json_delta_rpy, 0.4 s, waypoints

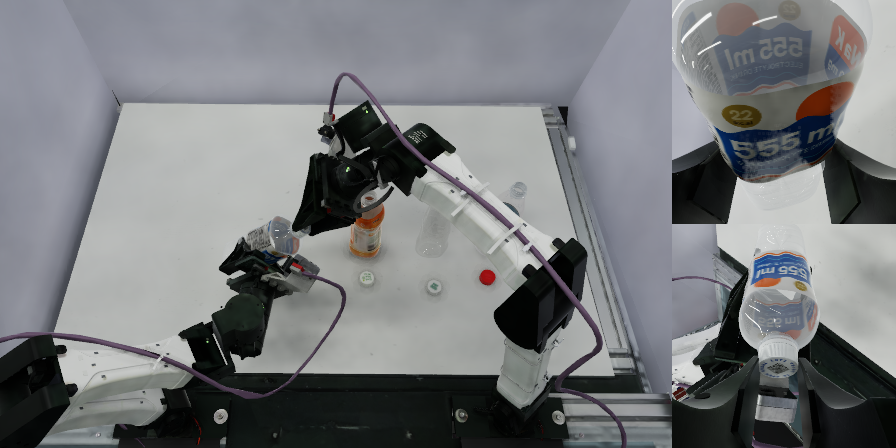R 259 58 266, 5 71 -70, 15 -70 -70, 29. L 257 153 170, 99 -13 -7, -14 -69 -71, 59. Camera -157 9 958, 51 0 -86, 0 -100 0

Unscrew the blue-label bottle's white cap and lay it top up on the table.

{"right": {"position": {"x": -1.0, "y": 0.9, "z": 0.5}, "rotation": {"roll": -4.3, "pitch": -18.2, "yaw": 19.1}, "grip": 0.00}, "left": {"position": {"x": 0.0, "y": 0.4, "z": 0.5}, "rotation": {"roll": -0.4, "pitch": -0.3, "yaw": -0.3}, "grip": 0.19}}
